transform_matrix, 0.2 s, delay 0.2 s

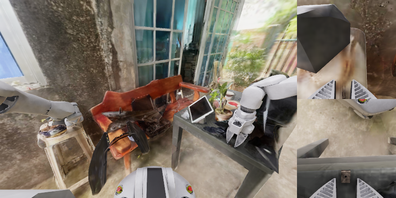R 222 -464 17, 6 -7 -100, 80 59 0, 28. L 432 609 10, 54 51 -67, 68 -73 0, 23. Base. Camera -239 23 548, 89 1 -45, 0 -100 -2
right matrix: -0.591 0.805 0.057 0.222 0.801 0.594 -0.072 -0.464 -0.092 0.003 -0.996 0.017; gripper: 0.028
left matrix: 0.490 0.683 0.541 0.432 0.459 -0.730 0.506 0.609 0.741 0.000 -0.672 0.010; gripper: 0.023
base: 0.000 0.000 0.000

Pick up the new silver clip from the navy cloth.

right matrix: -0.592 0.804 0.063 0.224 0.800 0.595 -0.074 -0.462 -0.097 0.006 -0.995 0.016; gripper: 0.021
left matrix: 0.490 0.683 0.542 0.432 0.459 -0.730 0.506 0.609 0.741 0.001 -0.671 0.011; gripper: 0.024
